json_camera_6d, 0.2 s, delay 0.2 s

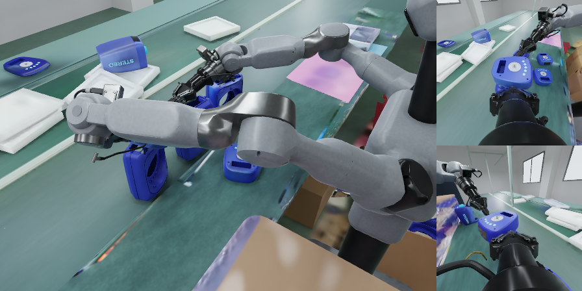R -182 -114 1088, -75 65 -13, -54 -48 69, 0. L -227 -16 965, 10 14 98, 99 9 -11, 0. Camera 888, 1 -77 -64
{"right": {"position": [-0.182, -0.114, 1.088], "rotation": [-0.385, -0.593, -0.707, -0.535, -0.481, 0.695], "gripper": 0.000}, "left": {"position": [-0.227, -0.016, 0.965], "rotation": [0.102, -0.986, 0.130, 0.990, 0.087, -0.115], "gripper": 0.000}}

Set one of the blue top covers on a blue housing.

{"right": {"position": [-0.199, -0.108, 1.100], "rotation": [-0.388, -0.598, -0.701, -0.519, -0.486, 0.703], "gripper": 0.000}, "left": {"position": [-0.244, -0.020, 0.988], "rotation": [0.082, -0.988, 0.133, 0.993, 0.070, -0.094], "gripper": 0.000}}
